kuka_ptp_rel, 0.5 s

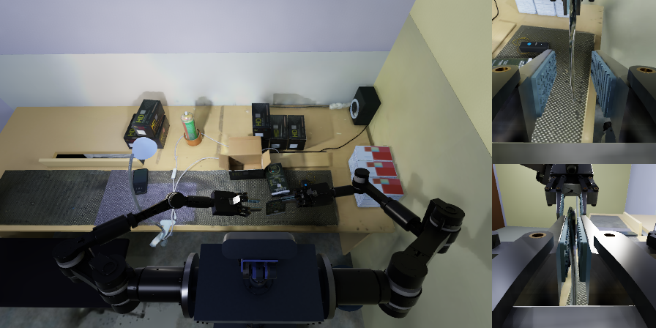R joints -29 40 -68 -3 -82 62, 378 -128 225, -17 98 3, 98 17 0, 6. L joints 21 28 -115 55 -28 -119, 354 -7 223, 15 -87 -47, -98 -17 0, 30. Camera -106 18 1300, 53 2 -85, 1 -100 -2

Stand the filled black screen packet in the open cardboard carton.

R: GRIP(4.6)
L: PTP_REL {A1 0.40, A2 0.82, A3 0.41, A4 0.70, A5 0.42, A6 -0.44}
L: GRIP(32.0)
